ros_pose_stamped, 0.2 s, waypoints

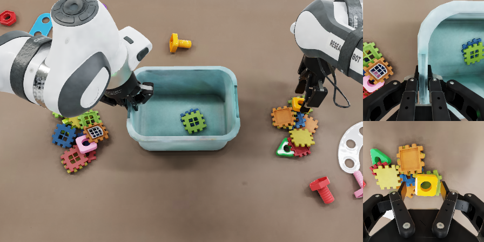R 558 -290 40, -34 6 -94, 94 0 -34, 65. L 489 130 101, 1 -12 -99, 7 -99 12, 14. Camera 150 0 856, 38 2 -93, 6 -100 1
right_pose: {position: {x: 0.5578, y: -0.2897, z: 0.0403}, orientation: {x: -0.698, y: -0.694, z: 0.100, w: 0.142}}
right_gripper: {position: 0.0645}
left_pose: {position: {x: 0.4890, y: 0.1299, z: 0.1007}, orientation: {x: 0.998, y: 0.035, z: 0.005, w: 0.060}}
left_gripper: {position: 0.0143}

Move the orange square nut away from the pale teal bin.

right_pose: {position: {x: 0.5548, y: -0.2970, z: 0.0267}, orientation: {x: -0.705, y: -0.689, z: 0.118, w: 0.119}}
left_pose: {position: {x: 0.4889, y: 0.1298, z: 0.1007}, orientation: {x: 0.998, y: 0.035, z: 0.005, w: 0.060}}
left_gripper: {position: 0.0001}
